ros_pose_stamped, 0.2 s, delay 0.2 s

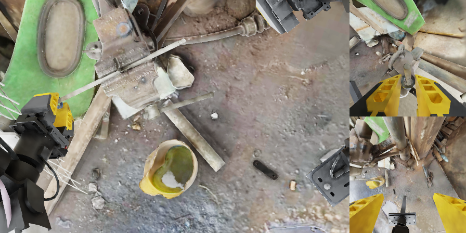R 278 -298 689, 47 -1 -88, 0 -100 1, 94. L 420 125 594, 59 -59 -56, 57 -18 80, 23. Camera 112 -94 1275, 22 9 -97, -60 -77 -21
right_pose: {position: {x: 0.2777, y: -0.2982, z: 0.6885}, orientation: {x: 0.970, y: 0.000, z: 0.241, w: 0.005}}
right_gripper: {position: 0.0940}
left_pose: {position: {x: 0.4201, y: 0.1251, z: 0.5937}, orientation: {x: 0.760, y: 0.447, z: 0.117, w: 0.457}}
left_gripper: {position: 0.0235}

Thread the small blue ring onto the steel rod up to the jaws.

right_pose: {position: {x: 0.2778, y: -0.2981, z: 0.6887}, orientation: {x: 0.970, y: 0.000, z: 0.242, w: 0.005}}
left_pose: {position: {x: 0.4186, y: 0.1143, z: 0.5933}, orientation: {x: 0.755, y: 0.457, z: 0.122, w: 0.455}}
left_gripper: {position: 0.0184}
